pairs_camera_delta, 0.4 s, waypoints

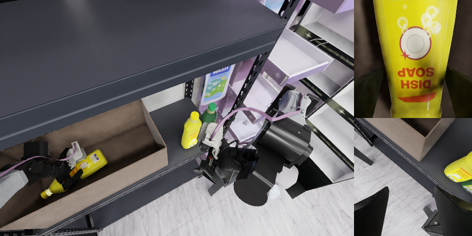R 68 122 494, -79 1 61, 37 -79 49, 64. L -449 242 745, 36 19 92, 64 66 -39, 86. Camera 800, 0 -55 -84

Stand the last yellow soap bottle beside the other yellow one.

R: grip=+1 | L: position x=+5 y=+4 z=+11 rotation rx=-0.2 ry=-0.1 rz=-0.5 grip=+1
